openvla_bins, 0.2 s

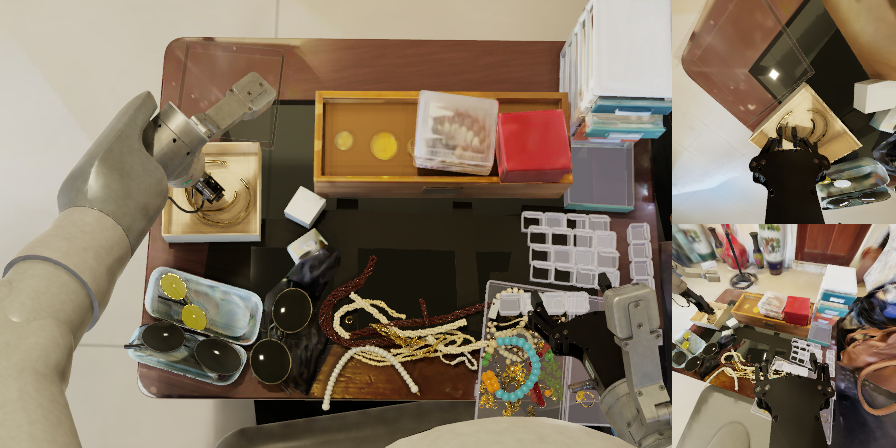R 257 78 1082, -22 -66 72, 97 -25 7, 69. L -176 -61 1294, 2 7 100, 71 70 -6, 16. Camera 1272, 0 -23 -97

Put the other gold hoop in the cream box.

128 128 128 128 128 128 255 128 127 122 128 128 128 59
